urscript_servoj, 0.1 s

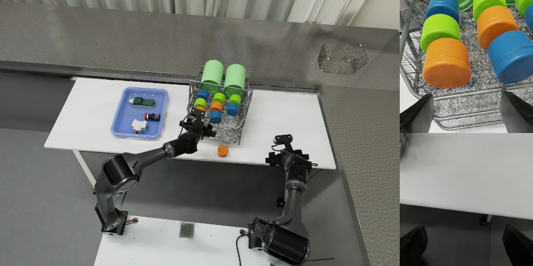R joints -18 66 -46 10 40 -34, 285 -367 187, 56 -10 -82, 11 -98 19, 72. L joints -49 108 -81 60 35 -76, 410 -21 193, 81 -15 -57, -23 -97 -6, 67. Camera -142 -44 1011, 52 3 -85, 9 -100 2
servoj([-0.3188, 1.1573, -0.8070, 0.1706, 0.7010, -0.5908]) # right
rq_move(70) # right
servoj([-0.8588, 1.8930, -1.4182, 1.0450, 0.6167, -1.3243]) # left
rq_move(84) # left

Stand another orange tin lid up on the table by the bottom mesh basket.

servoj([-0.3472, 1.1682, -0.8273, 0.2434, 0.6351, -0.5982]) # right
rq_move(67) # right
servoj([-0.8552, 1.8419, -1.4178, 1.0888, 0.6829, -1.3450]) # left
rq_move(88) # left
